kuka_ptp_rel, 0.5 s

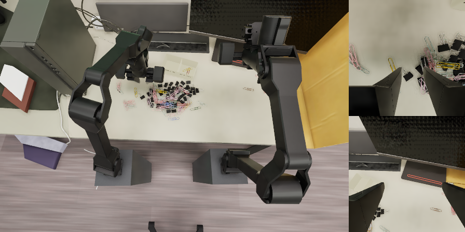R joints -1 70 73 -44 0 -1, 352 -236 268, 75 -1 -66, 0 -100 0, 86. L joints -18 111 88 -66 0 -11, 347 118 67, 1 0 -100, -12 -99 0, 31. Camera -46 -4 772, 32 -1 -95, -1 -100 1

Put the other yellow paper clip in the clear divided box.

L: PTP_REL {A1 4.36, A2 -2.11, A3 -6.48, A4 2.18, A5 -0.29, A6 -6.77}
L: GRIP(32.9)
